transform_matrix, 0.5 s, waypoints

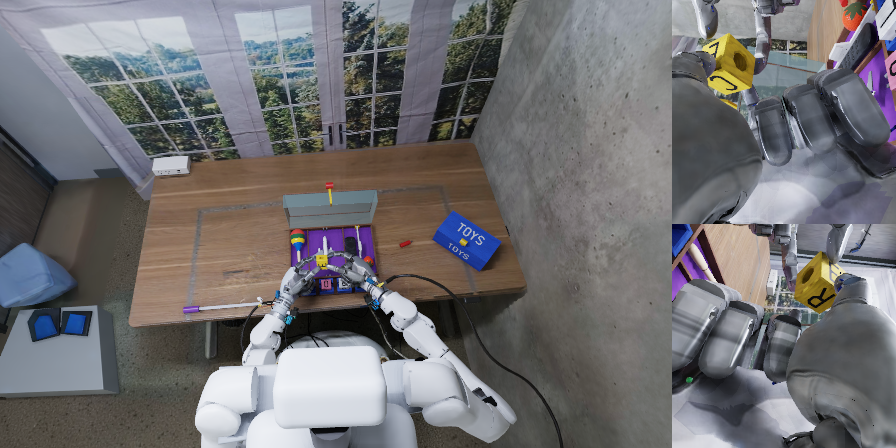R 414 10 198, 3 99 13, -82 -5 58, 48, tips -49 -139 243, -46 -196 243, -15 -141 140, 8 -146 132, 23 -149 128. L 407 48 197, 25 -91 32, 83 4 -55, 33, tips -63 140 232, -63 182 232, -27 144 136, -6 144 133, 13 147 129. Camera -112 -8 1353, 51 0 -86, 0 -100 0
right matrix: -0.577 -0.816 0.034 0.414 0.124 -0.046 0.991 0.010 -0.807 0.577 0.127 0.198; gripper: 0.048; thumb: -0.049 -0.139 0.243; index: -0.046 -0.196 0.243; middle: -0.015 -0.141 0.140; ring: 0.008 -0.146 0.132; little: 0.023 -0.149 0.128
left matrix: -0.493 0.833 0.252 0.407 -0.403 0.037 -0.914 0.048 -0.771 -0.552 0.318 0.197; gripper: 0.033; thumb: -0.063 0.140 0.232; index: -0.063 0.182 0.232; middle: -0.027 0.144 0.136; ring: -0.006 0.144 0.133; little: 0.013 0.147 0.129

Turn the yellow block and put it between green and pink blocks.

right matrix: -0.575 -0.817 0.032 0.414 0.129 -0.052 0.990 0.021 -0.808 0.574 0.135 0.202; gripper: 0.000; thumb: -0.046 -0.145 0.242; index: -0.043 -0.189 0.242
left matrix: -0.491 0.833 0.255 0.408 -0.404 0.042 -0.914 0.050 -0.772 -0.552 0.316 0.197; gripper: 0.000; thumb: -0.063 0.139 0.232
